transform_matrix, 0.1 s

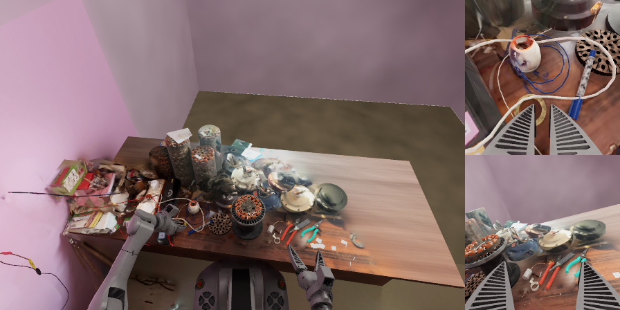R 367 -263 200, 94 0 -35, -10 -96 -26, 119. L 575 299 21, 38 -33 -87, -65 -76 0, 23. Camera -44 8 1221, 68 2 -73, 0 -100 -2
right matrix: 0.332 -0.099 0.938 0.367 -0.279 -0.960 -0.002 -0.263 0.901 -0.261 -0.346 0.200; gripper: 0.119
left matrix: 0.659 -0.652 0.376 0.575 -0.563 -0.758 -0.328 0.299 0.499 0.004 -0.867 0.021; gripper: 0.023

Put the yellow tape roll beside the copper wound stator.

left matrix: 0.659 -0.651 0.377 0.575 -0.563 -0.759 -0.326 0.299 0.498 0.002 -0.867 0.021; gripper: 0.022
